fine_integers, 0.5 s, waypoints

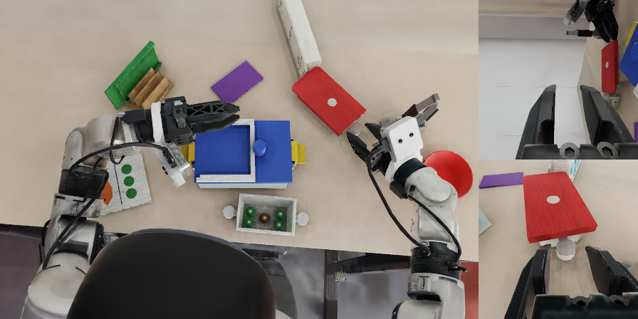R 363 -197 34, 69 57 -46, 64 -77 1, 35. L 304 22 163, 33 -95 0, -1 0 -100, 23. Camera 76 -27 682, 30 5 -95, 17 -99 0
36303,-19661,3428,-22722,-8299,-13944,3519,30351,2237,16272,-3513,20471,-20430,2341

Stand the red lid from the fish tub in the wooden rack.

36793,-18874,2669,-22725,-8351,-13809,3144,30367,2263,16298,-3516,20454,-20432,2402
